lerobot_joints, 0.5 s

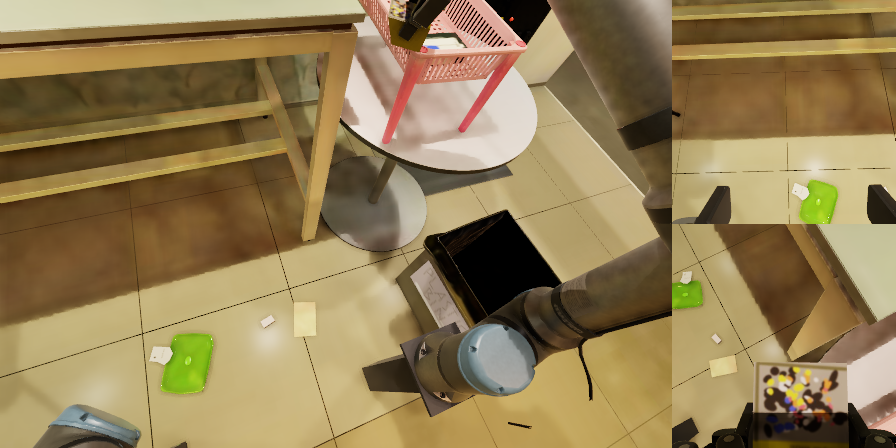R joints -81 -95 -69 -95 102 -52, 566 -377 1101, 19 24 -95, 87 -48 6, 57. L joints -46 -53 -110 -86 72 41, 371 439 1053, 48 0 -88, -2 -100 -1, 88. Camera 86 -14 1394, 40 -29 -87, -34 -93 15
{"right_j1.pos": -81.3, "right_j2.pos": -94.5, "right_j3.pos": -68.7, "right_j4.pos": -95.1, "right_j5.pos": 101.6, "right_j6.pos": -51.9, "right_grip.pos": 65, "left_j1.pos": -46.2, "left_j2.pos": -53.3, "left_j3.pos": -109.7, "left_j4.pos": -86.2, "left_j5.pos": 72.1, "left_j6.pos": 41.2, "left_grip.pos": 100}

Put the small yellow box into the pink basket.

{"right_j1.pos": -89.3, "right_j2.pos": -110.4, "right_j3.pos": -32.4, "right_j4.pos": -116.9, "right_j5.pos": 102.9, "right_j6.pos": -60.0, "right_grip.pos": 28, "left_j1.pos": -46.2, "left_j2.pos": -53.3, "left_j3.pos": -109.7, "left_j4.pos": -86.2, "left_j5.pos": 72.1, "left_j6.pos": 41.2, "left_grip.pos": 100}
